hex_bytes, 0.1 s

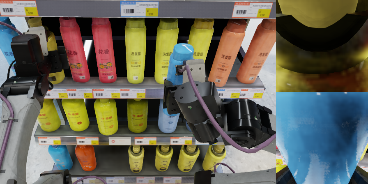R 110 404 428, -17 20 96, 98 1 17, 58. L -289 421 574, -20 28 94, 98 -1 21, 88. Camera 810, 1 72 69, 100 -1 0

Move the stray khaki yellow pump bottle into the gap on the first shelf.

800800800800800800CF17E47FE80C8137E87F3007
